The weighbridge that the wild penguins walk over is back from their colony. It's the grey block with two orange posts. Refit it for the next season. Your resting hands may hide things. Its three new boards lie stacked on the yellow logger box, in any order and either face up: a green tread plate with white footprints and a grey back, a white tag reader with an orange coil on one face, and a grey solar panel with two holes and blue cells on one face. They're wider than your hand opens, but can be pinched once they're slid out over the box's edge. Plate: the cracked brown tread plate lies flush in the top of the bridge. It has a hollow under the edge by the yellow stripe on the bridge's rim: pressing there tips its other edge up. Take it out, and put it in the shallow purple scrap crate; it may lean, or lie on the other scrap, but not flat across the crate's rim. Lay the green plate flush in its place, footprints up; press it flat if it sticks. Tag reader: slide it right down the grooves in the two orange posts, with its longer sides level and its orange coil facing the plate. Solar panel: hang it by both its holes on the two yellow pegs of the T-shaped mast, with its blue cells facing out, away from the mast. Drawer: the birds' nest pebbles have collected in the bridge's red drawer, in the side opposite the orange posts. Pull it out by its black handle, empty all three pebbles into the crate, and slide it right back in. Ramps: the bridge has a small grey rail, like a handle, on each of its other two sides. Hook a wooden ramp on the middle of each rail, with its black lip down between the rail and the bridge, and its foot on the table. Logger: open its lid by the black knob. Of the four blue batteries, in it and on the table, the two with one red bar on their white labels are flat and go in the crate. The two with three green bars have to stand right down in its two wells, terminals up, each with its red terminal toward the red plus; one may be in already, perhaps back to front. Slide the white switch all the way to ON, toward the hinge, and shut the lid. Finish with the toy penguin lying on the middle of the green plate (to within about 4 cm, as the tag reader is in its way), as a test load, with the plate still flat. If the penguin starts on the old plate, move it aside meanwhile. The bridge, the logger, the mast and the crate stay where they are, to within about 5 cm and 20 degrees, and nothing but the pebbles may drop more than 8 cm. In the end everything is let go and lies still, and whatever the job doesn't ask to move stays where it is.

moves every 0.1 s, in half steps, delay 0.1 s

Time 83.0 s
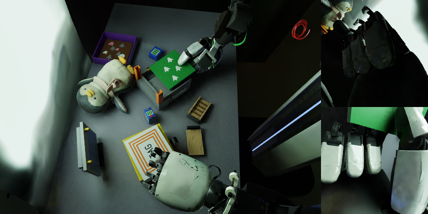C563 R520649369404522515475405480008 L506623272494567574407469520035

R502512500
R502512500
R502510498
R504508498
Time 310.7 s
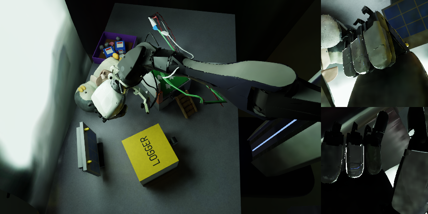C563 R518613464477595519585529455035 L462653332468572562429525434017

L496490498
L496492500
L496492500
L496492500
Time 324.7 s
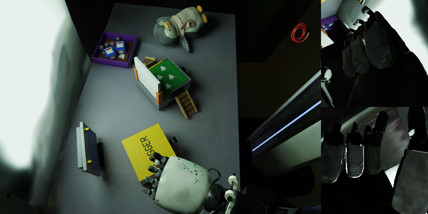C563 R518613464477595519585529455035 L506625270492568573406470518035

L501490518502508504500
L503490518502508504500
L503490518504508502500
L501492512
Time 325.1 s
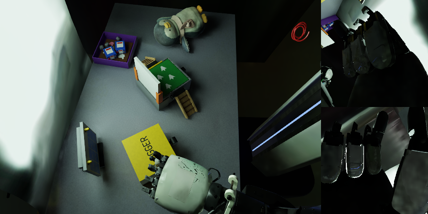C563 R518613464477595519585529455035 L506624271493568573407470519035

L498496506
hold
hold
hold
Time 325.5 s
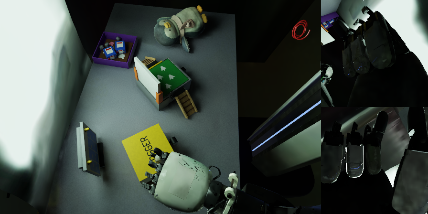C563 R518613464477595519585529455035 L506624272494567574407469521035

hold
R504512474500492494500
R509522445499484490500
R507520449500486492500
R507522445497484490500
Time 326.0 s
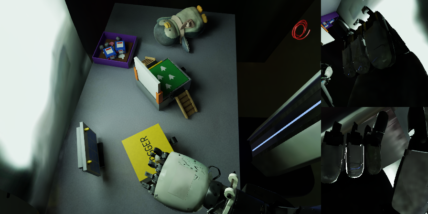C563 R519615459479596519587527460035 L506624272494567574407469521035

R508526437499480488500
R511532425497478486500
R507524445497484490500
R507524447497484490500
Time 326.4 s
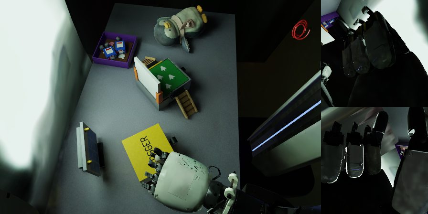C563 R520619449484597516593520470035 L506623272494567574407469521035

R510526439499480488500
R511532425497476486500
R507524443497482490500
R509524445498482492500
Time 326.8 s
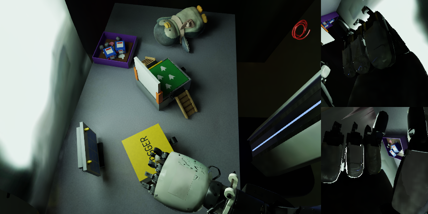C563 R522624438489599513597513481035 L506623272494567574407469521035

R510528439499480490500
R512534429499476486500
R507526445497482490500
R509528445497482490505
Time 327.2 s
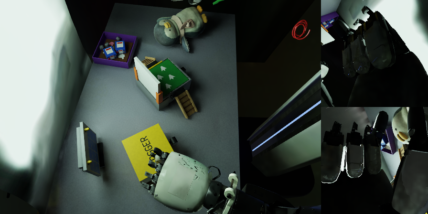C563 R523629428494599512600507493035 L506623272494567574407469521035

R510534441499480490505
R512540429499476488500
R512548427501472486500
R510554431505472484500
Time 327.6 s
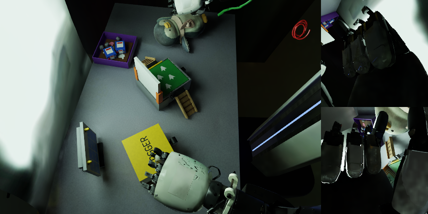C563 R525635418499599512600500506036 L506623272494567574407469521035

R508550441505474486500
R505550450507478490500
R502546464511482491500
R500542472512484493500
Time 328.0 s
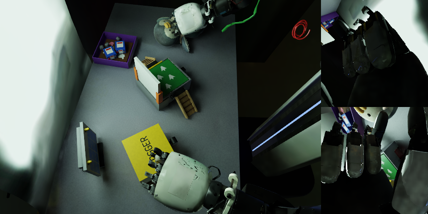C563 R527644408506598517597491521036 L506623272494567574407469521035

R499534476508488494500
R499522482506492496500
R497518486506494498500
R499520490506494500500
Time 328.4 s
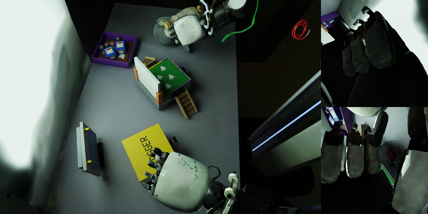C563 R526649405507597523595486528036 L506623272494567574407469521035

R500518492506494500500
R500516492506494498500
R498516492506496498500
R498518492506496500500
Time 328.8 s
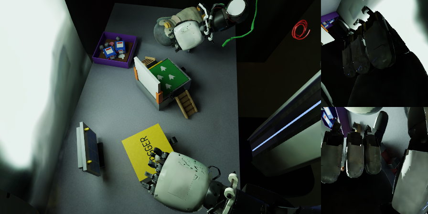C563 R526652404507596528594484530036 L506623272494567574407469521035

R500514494504496500500
R500508494
hold
hold
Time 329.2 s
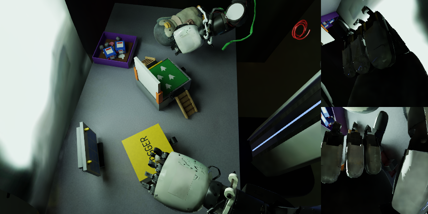C563 R526654403507595530593483532036 L506623272494567574407469521035

hold
R502518504
R503536512
R505540514
R503536512
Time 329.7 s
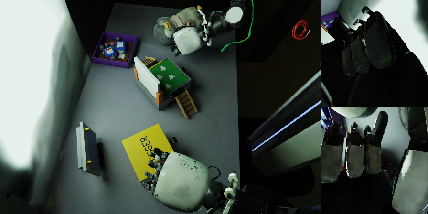C563 R526658405507595530594484531036 L506623272494567574407469521035

R502530506
R502530506
R502520502
R502512500
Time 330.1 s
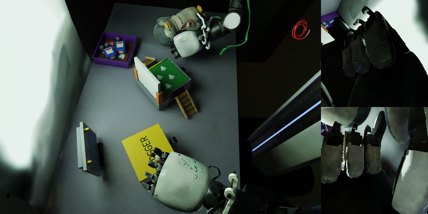C563 R526664406507595530594483531036 L506623272494567574407469521035

R500504498500500500462
R500502500500500500462
R500502500500500500478
R500500500500500500487
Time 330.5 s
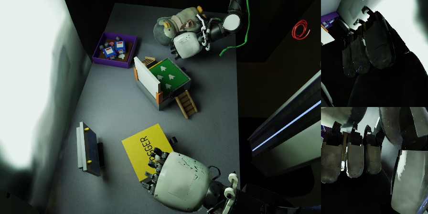C563 R526665406507595530593483532017 L506623272494567574407469521035

R500500500500500500487
R500500500500500500487
R500470500
R500440500
R498420500
R493412508
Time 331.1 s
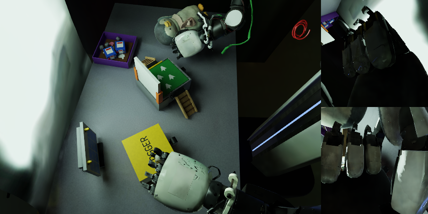C563 R528660405509595530592481533017 L506623272494567574407469521035

R497444510
R498476508
R500492506
R498494504
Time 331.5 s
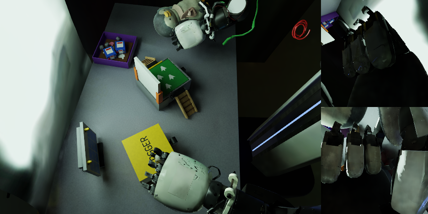C563 R527652405508595530593482532017 L506623272494567574407469521035

R498494502
R496494502
R496494502
R498496502
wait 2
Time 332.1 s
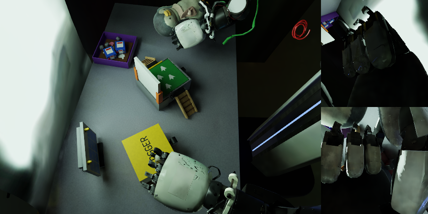C563 R527651406508595530593482532016 L506623272494567574407469521035

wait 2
R498494498502490498490
R496488496506478498490
R496480494506470498490
R496478494508466498490
